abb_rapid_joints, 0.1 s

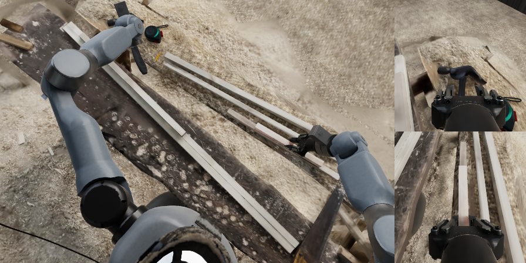R joints -146 -66 76 65 59 -2 -46, 549 -77 53, -5 42 -91, 99 12 0, 23. L joints 152 25 -82 -54 -148 8 -35, 534 773 82, 32 54 -78, 86 -50 0, 52. Camera 123 46 1211, 20 16 -97, 63 -77 0
T_ROB_R: MoveAbsJ [-145.9,-66.1,75.7,65.1,59.3,-2.2,-45.6], vmax, fine, tool0;
T_ROB_R: g_MoveTo 23.2;
T_ROB_L: MoveAbsJ [151.7,25.4,-82.2,-53.9,-147.8,7.9,-34.8], vmax, fine, tool0;
T_ROB_L: g_MoveTo 52.1;

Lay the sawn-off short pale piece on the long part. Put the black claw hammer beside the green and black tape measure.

T_ROB_R: MoveAbsJ [-146.4,-66.4,75.7,64.4,59.3,-2.0,-45.4], vmax, fine, tool0;
T_ROB_R: g_MoveTo 0.5;
T_ROB_L: MoveAbsJ [150.8,24.7,-82.1,-55.3,-147.3,7.8,-35.6], vmax, fine, tool0;
